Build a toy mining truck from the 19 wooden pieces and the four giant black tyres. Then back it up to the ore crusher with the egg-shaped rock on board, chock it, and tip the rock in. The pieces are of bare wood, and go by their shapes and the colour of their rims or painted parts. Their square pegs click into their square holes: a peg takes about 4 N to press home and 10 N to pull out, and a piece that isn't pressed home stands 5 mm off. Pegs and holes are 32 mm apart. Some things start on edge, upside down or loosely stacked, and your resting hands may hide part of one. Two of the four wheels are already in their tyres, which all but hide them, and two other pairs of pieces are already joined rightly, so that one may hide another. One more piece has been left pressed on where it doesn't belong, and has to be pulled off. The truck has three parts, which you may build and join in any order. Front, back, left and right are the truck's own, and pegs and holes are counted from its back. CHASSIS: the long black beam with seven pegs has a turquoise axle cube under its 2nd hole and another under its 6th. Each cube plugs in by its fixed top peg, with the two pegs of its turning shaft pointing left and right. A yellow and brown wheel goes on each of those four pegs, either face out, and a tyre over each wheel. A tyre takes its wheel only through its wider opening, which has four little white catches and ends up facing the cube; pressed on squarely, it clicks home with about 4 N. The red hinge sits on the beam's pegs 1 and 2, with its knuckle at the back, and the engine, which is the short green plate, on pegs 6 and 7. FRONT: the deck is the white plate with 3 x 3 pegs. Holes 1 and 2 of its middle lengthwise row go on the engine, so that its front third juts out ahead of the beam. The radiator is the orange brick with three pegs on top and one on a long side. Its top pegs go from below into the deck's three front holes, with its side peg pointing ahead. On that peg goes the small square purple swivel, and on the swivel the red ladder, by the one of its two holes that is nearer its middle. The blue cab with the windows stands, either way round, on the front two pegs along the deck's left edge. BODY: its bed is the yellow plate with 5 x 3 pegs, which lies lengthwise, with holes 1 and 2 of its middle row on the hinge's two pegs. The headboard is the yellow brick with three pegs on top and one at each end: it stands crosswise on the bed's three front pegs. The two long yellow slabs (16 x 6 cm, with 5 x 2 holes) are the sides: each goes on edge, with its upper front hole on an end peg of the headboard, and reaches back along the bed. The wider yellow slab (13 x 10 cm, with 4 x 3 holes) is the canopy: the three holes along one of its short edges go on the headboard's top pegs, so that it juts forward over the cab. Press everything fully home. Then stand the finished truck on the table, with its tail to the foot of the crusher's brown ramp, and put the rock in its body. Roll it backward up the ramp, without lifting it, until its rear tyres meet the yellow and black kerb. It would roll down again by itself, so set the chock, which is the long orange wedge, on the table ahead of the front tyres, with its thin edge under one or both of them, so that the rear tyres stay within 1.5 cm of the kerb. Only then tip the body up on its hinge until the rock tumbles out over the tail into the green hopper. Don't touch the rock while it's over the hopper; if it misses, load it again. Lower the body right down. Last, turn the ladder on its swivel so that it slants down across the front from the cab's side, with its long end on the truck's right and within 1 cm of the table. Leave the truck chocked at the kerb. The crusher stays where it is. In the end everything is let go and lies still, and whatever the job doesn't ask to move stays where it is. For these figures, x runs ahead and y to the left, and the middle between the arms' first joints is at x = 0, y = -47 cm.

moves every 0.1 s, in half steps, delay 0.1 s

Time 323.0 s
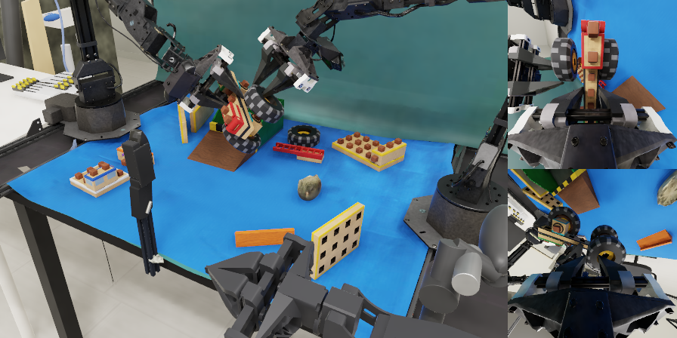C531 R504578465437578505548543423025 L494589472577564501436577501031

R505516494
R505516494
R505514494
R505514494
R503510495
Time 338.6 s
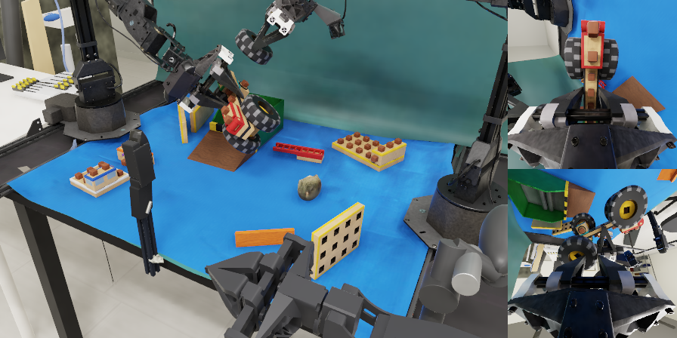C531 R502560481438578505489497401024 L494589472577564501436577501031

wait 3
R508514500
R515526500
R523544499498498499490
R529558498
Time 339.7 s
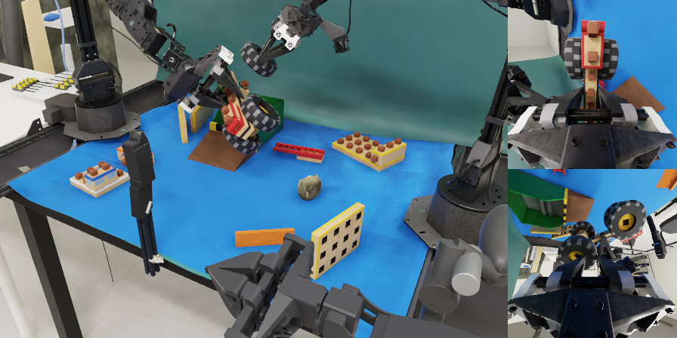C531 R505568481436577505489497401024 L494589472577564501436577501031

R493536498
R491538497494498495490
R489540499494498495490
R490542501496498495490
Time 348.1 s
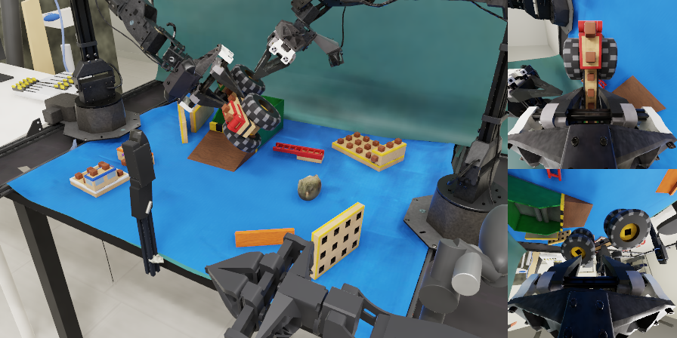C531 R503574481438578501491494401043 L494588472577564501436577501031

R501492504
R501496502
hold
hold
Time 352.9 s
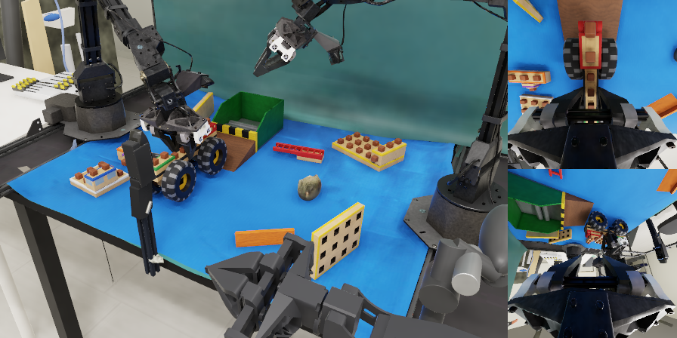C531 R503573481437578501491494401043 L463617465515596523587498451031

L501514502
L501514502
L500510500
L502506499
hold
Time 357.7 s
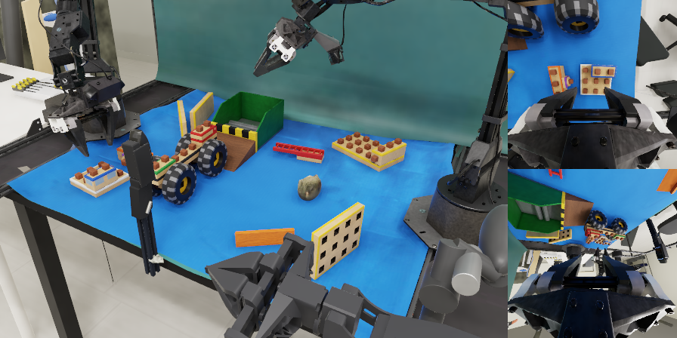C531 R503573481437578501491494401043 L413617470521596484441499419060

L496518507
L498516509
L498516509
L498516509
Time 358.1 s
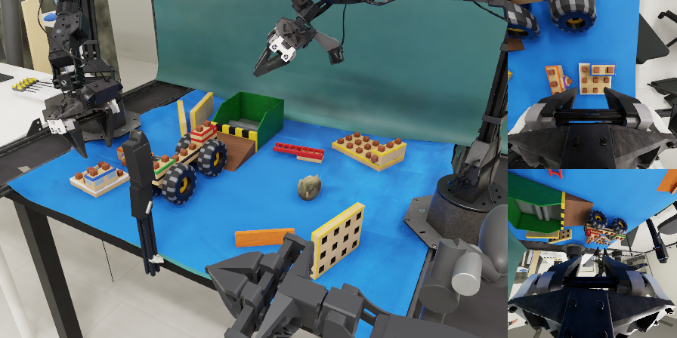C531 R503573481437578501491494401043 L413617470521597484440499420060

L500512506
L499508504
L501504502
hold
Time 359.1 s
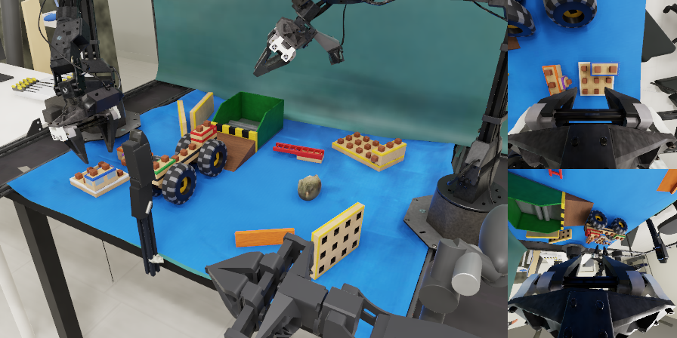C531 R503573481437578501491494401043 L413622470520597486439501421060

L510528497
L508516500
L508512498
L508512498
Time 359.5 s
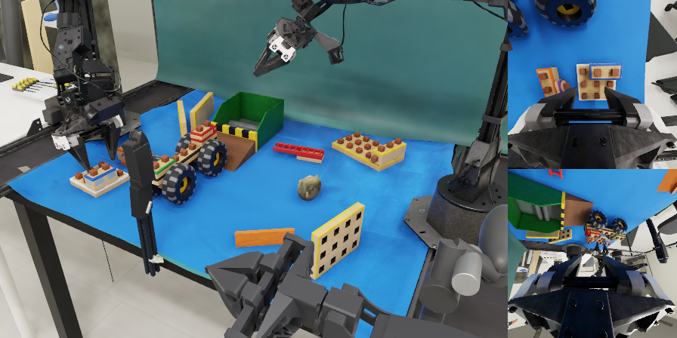C531 R503573481437578501491494401043 L414626469520597486438501421060

L508514498
L508514498
L508514500
L508512500
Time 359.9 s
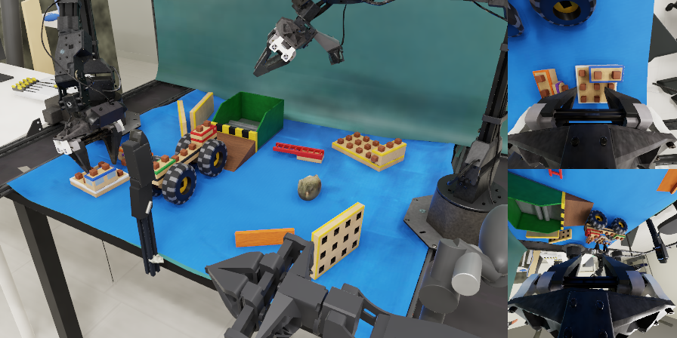C531 R503573481437578501491494401043 L414629469520597486438501421060

L506508500
L504504501
L504500501
L504500501
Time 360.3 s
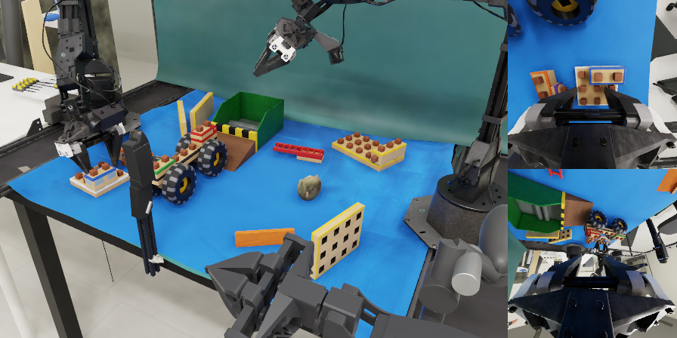C531 R503573481437578501491494401043 L415630469520597486439501421060

L504500501
L504498501
hold
hold
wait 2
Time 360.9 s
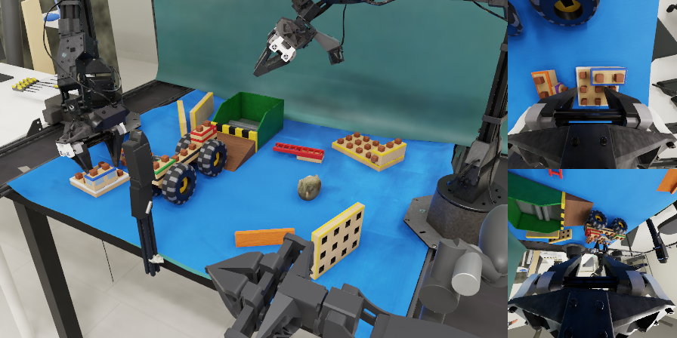C531 R503573481437578501491494401043 L415630469520597486440501420060

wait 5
L500500500500500500460
L500500500500500500460
L500500500500500500460
L500500500500500500460
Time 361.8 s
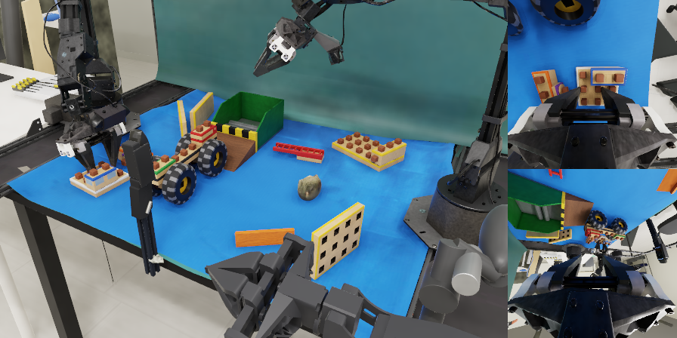C531 R503573481437578501491494401043 L415630469520597486440501420045

L500500500500500500460
L500500500500500500460
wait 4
L500470500
L502442499
L515422529498498501490
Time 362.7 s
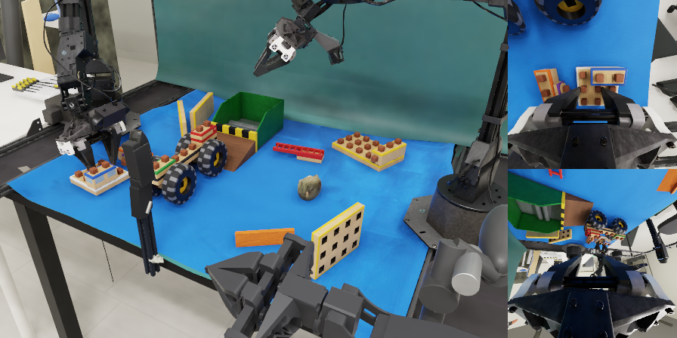C531 R503573481437578501491494401043 L415624471520597487440501420045

L530418560498496501490
L535438575498494501490
L534464579500492500490
L529478575
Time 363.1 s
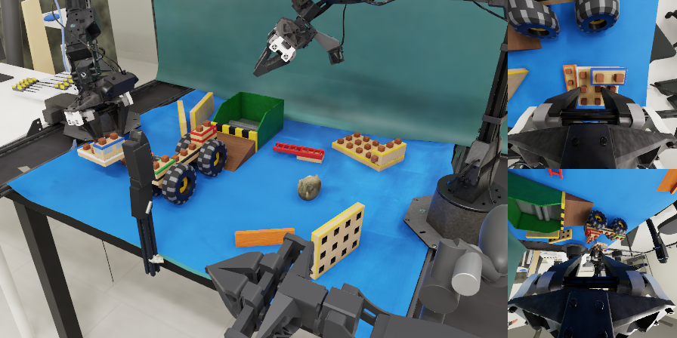C531 R503573481437578501491494401043 L421614482521597486443500418045

L520486552
L519492551502496501490
L519498551
L521498550500496500490
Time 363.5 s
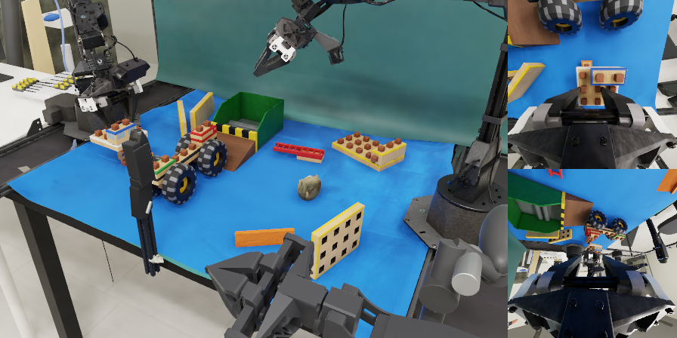C531 R503573481437578501491494401043 L425612493521597486445500416045

L517500543
L514500533
L510502526502498501490
L508506520
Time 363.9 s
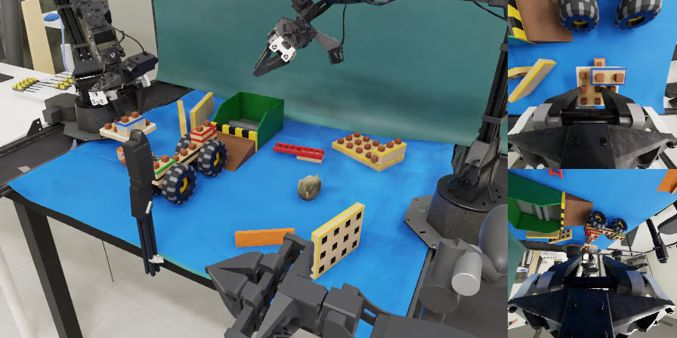C531 R503573481437578501491494401043 L428611499522597486447500415045

L507510515
L506510513
L505510511
L505510511
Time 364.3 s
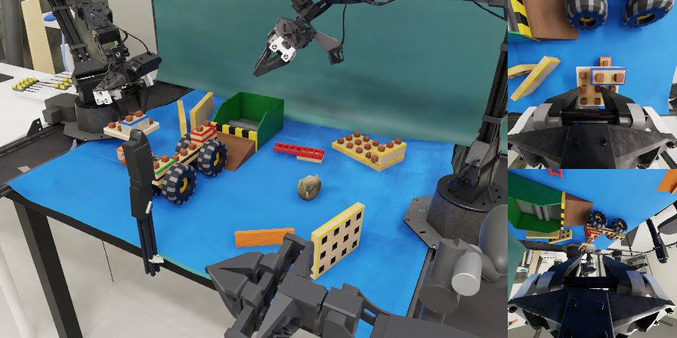C531 R503573481437578501491494401043 L429612502522597487448501415045

L505510511
L506506505
L502506499
L501504498
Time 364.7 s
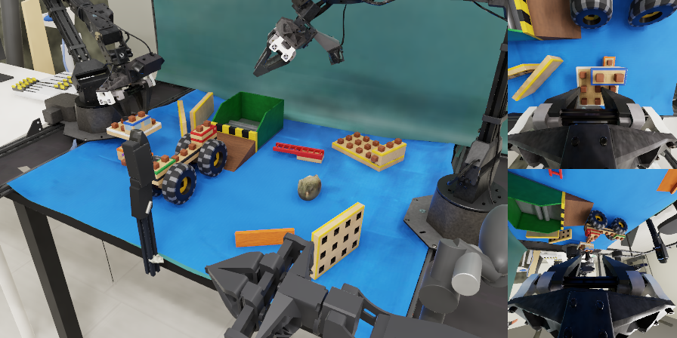C531 R503573481437578501491494401043 L429613503522597487448501415045

L501504498
L501504498
hold
hold
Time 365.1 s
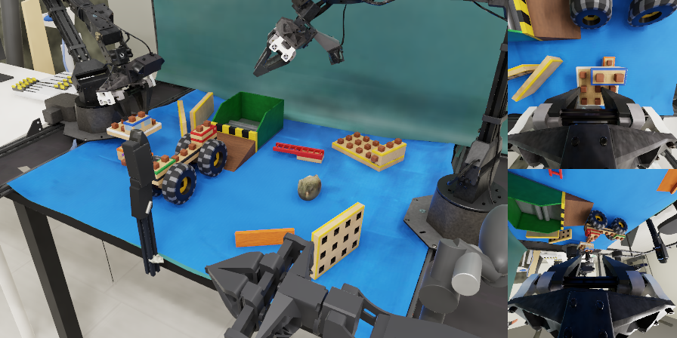C531 R503573481437578501491494401043 L429614503522597487447501415045

hold
hold
hold
hold
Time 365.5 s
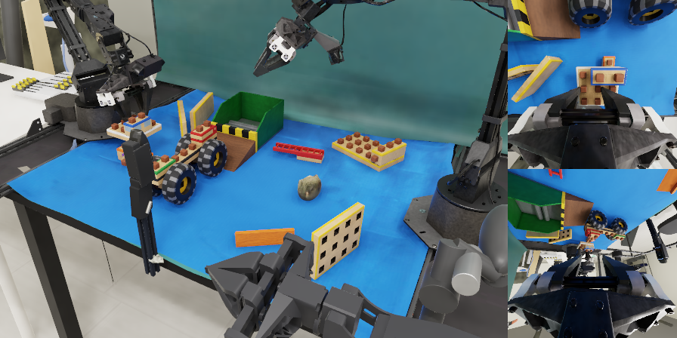C531 R503573481437578501491494401043 L429614503521597488447501415045

hold
L510504493
L517508487
L519506488
L519502486
L519502488
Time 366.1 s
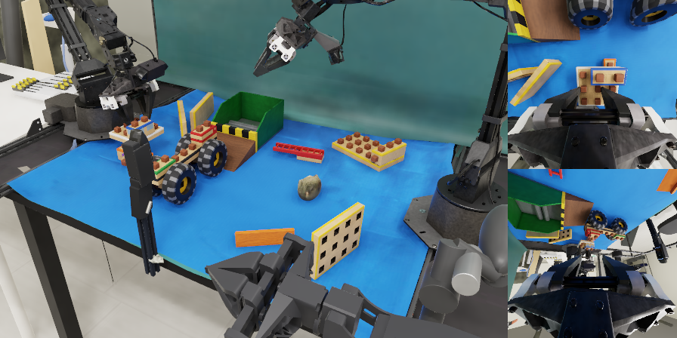C531 R503573481437578501491494401043 L432616502521597488447501415045

L517502487
L517502487
L514500490
L508498493
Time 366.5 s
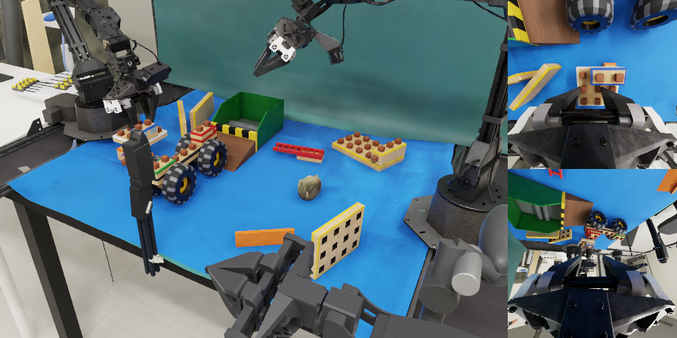C531 R503573481437578501491494401043 L433618501520597488447501415045

L505498494
L505498496
L503498497
L501500498
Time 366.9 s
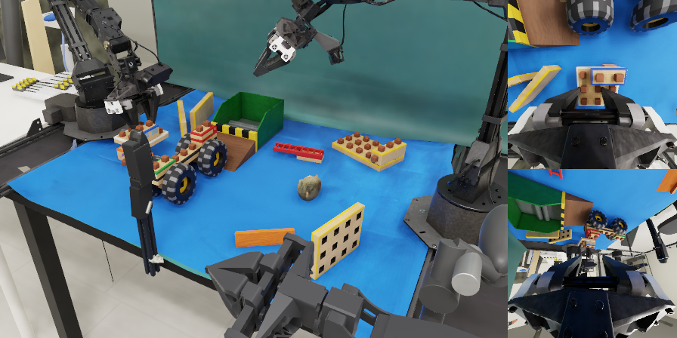C531 R503573481437578501491494401043 L434618500521597488447501415045

L501502498
hold
hold
hold
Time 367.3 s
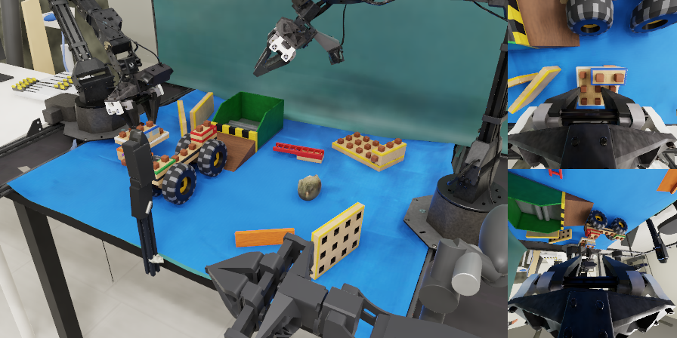C531 R503573481437578501491494401043 L434618500521597488447501415045

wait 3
L498504501
L498506501
L498506501
L500504500
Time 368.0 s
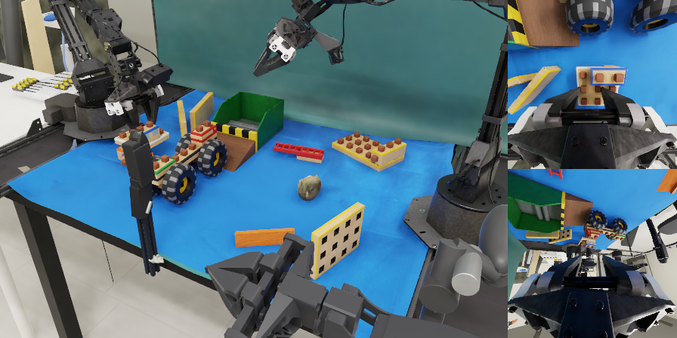C531 R503573481437578501491494401043 L434619500521597487447501415045

L500504500
L500504500
L498504501
L496504501
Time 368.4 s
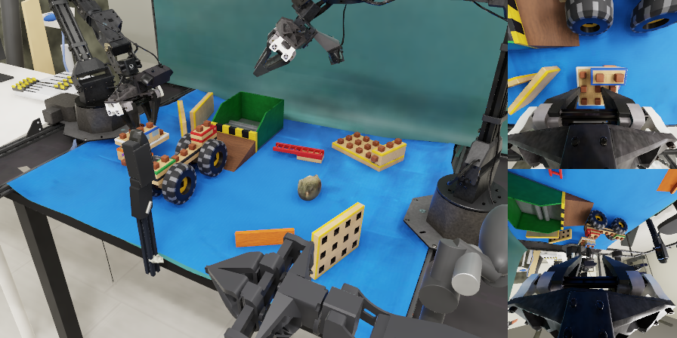C531 R503573481437578501491494401043 L434619500522597487447500415045

L495508506
L495508506
L497504503
hold
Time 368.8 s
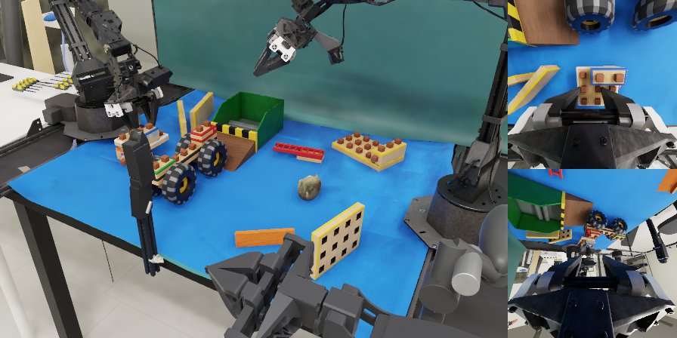C531 R503573481437578501491494401043 L434620500521597487447501415045

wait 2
L500506500
L501510498
L501512498
L500516500
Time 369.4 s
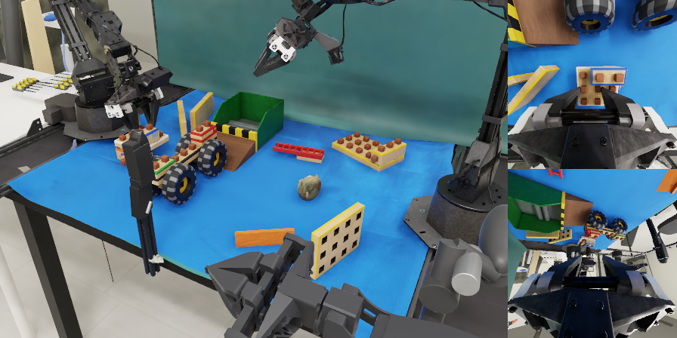C531 R503573481437578501491494401043 L434620500522597487447500415045

L498518501
L497520503
L495516504
L495514504
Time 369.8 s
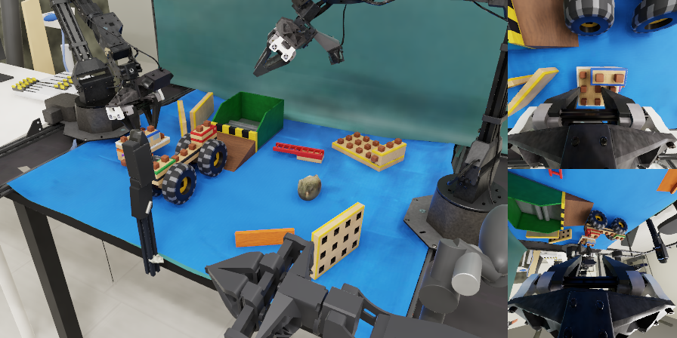C531 R503573481437578501491494401043 L435622499523596486447500415046

L495510504
L495510504
L495502504
L495496504
L495496504
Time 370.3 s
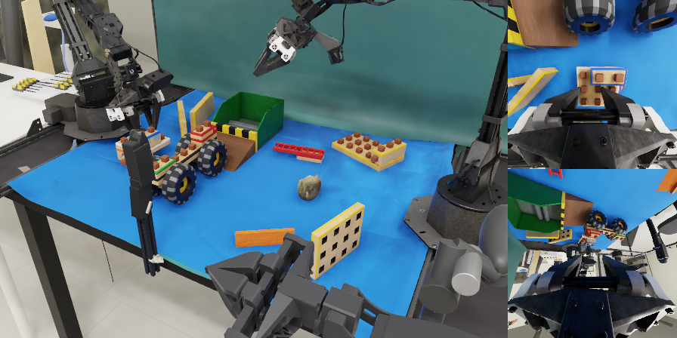C531 R503573481437578501491494401043 L434622500522597486447500415046

L496498501
hold
hold
hold
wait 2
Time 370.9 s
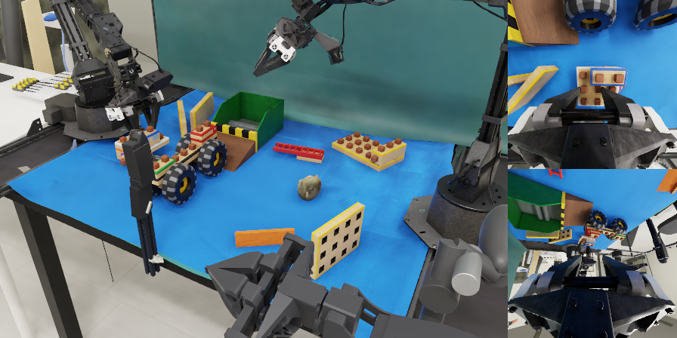C531 R503573481437578501491494401043 L434622500521597487447500415046

hold
hold
hold
hold
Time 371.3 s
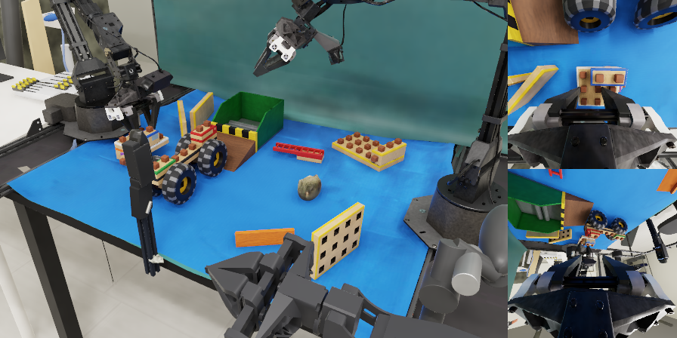C531 R503573481437578501491494401043 L434622500521597488447501415045

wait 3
R514526506499504490505
R529550512499506482500
R541572517494508475500
R548584519493510469500
R552590522492512467500
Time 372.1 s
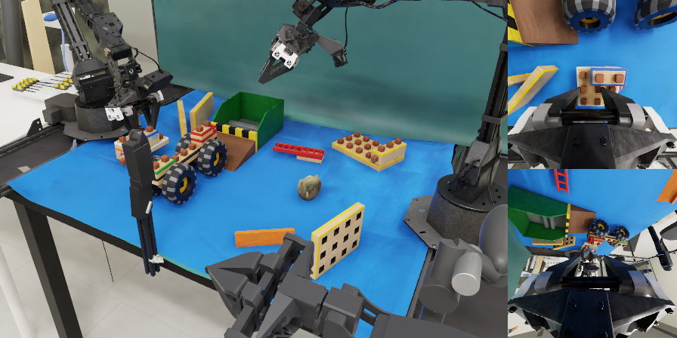C531 R508580483447585503486495401048 L434622500521597488447501415045

R536568514495508476500
R538566514495508476500
R543576516493508475500
R549588519491510469500
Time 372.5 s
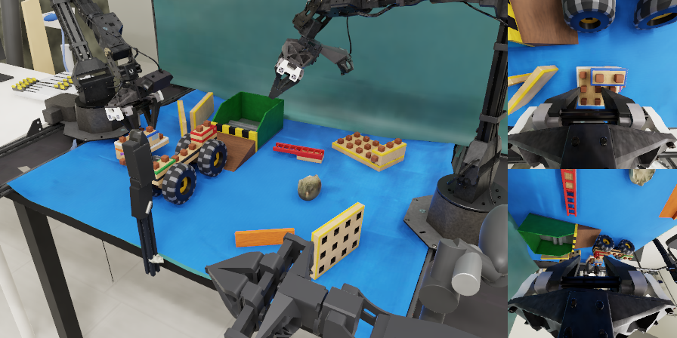C531 R514590486459591504481496402048 L434622500521597487447501415045

R539566513493508477500
R539566511495508476500
R544574514494510473500
R553588516493510469500
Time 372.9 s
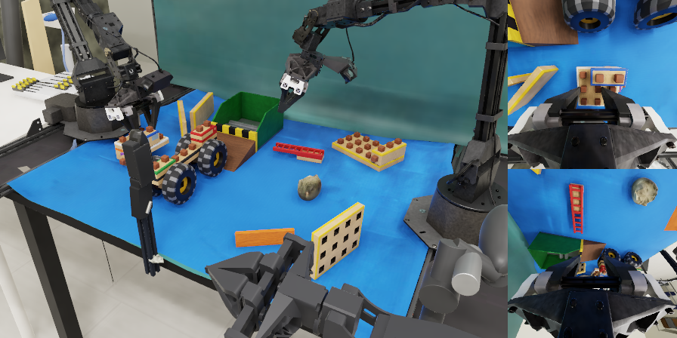C531 R520600489471596504476497403048 L434622500521597487447501415045

R539564511493508477500
R539562511494508479500
R538562509493508477500
R541562511493506477500
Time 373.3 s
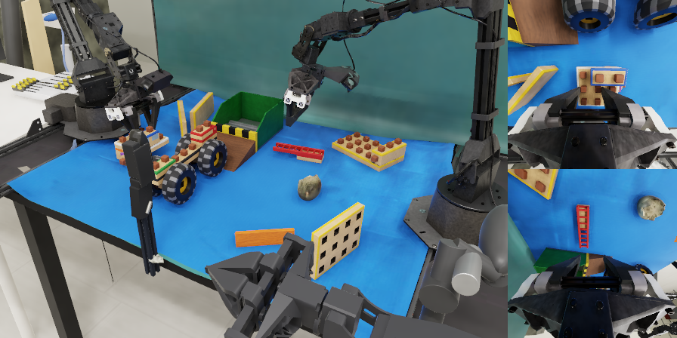C531 R525609491483599504471499404048 L434622500521597487447501415045

R538556507494506479500
R531546505495506483500
R526538503496504487500
R523534501497504489500
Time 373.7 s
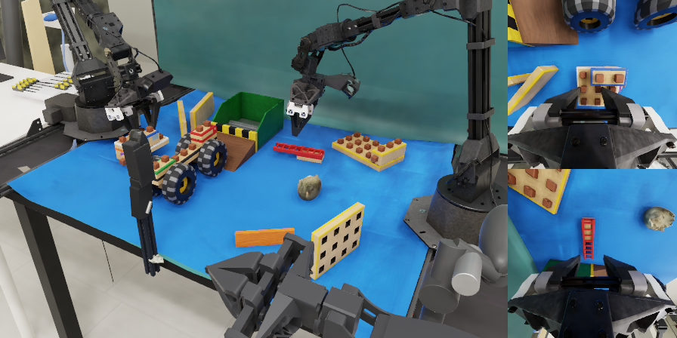C531 R529615493492600503469500405048 L434622500521597487447501415045

R523532501497504489500
R523532501495504489500
R521530500495502489500
R521530500497502490500
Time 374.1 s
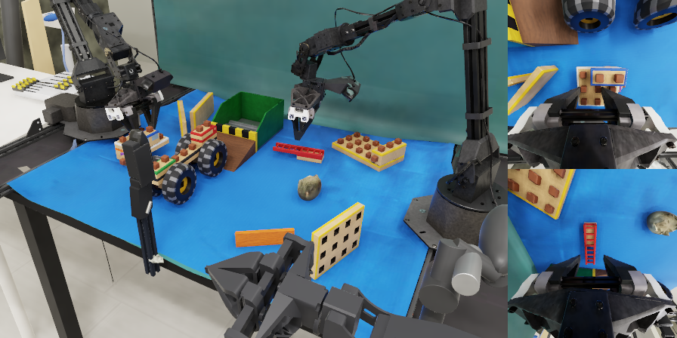C531 R531618494496600502468500405048 L434622500521597487447501415045

R519528501497504490500
R516522499496504493500
R514518498496502493500
R514514498496502495500
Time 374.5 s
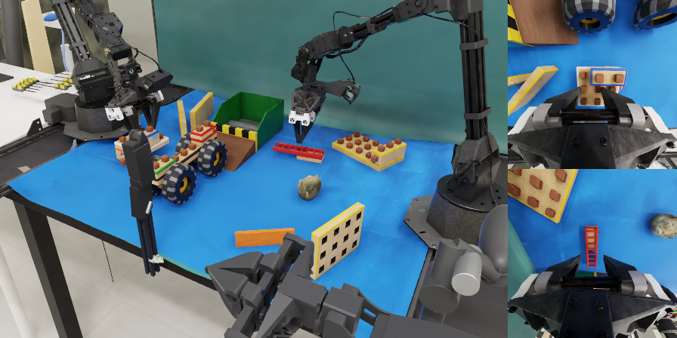C531 R532620494498600502467501406048 L434622500521597487447501415045

R511514497
R510512497
R510512497
R510512499
R508508498
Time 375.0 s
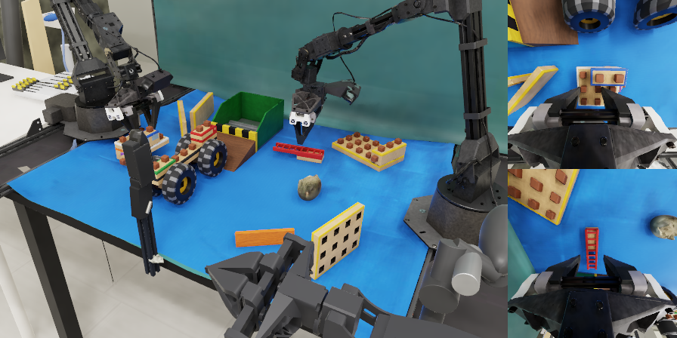C531 R533621494499600501466501406048 L434622500521597487447501415045

R505506496
hold
hold
hold
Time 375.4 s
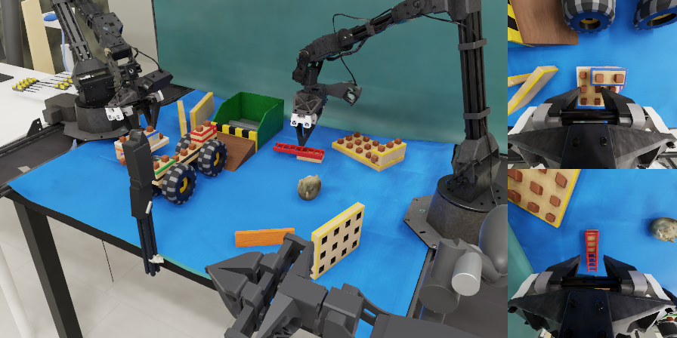C531 R534621494500600501466501406048 L434622500521597487447501415045

hold
R500514500
R500526500
R500534500
R500532500
R498528501
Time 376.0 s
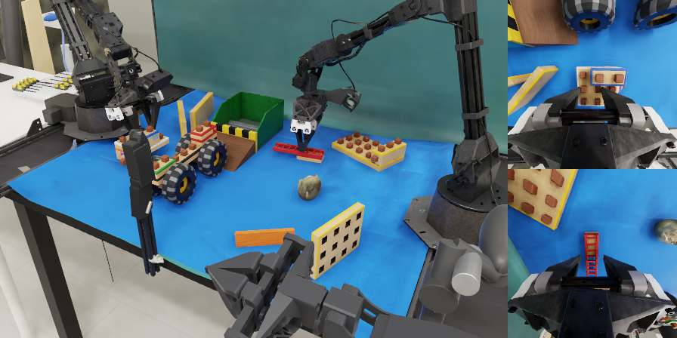C531 R534626494500600501466500406048 L434622500521597487447501415045

R498518501
R500514500
R498514501
R498516501
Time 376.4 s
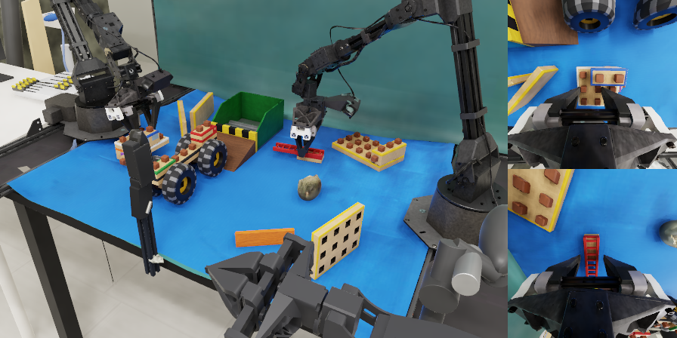C531 R534630494500600501466501406048 L434622500521597487447501415045

R500516500
R500514500
R498514501
R498508501
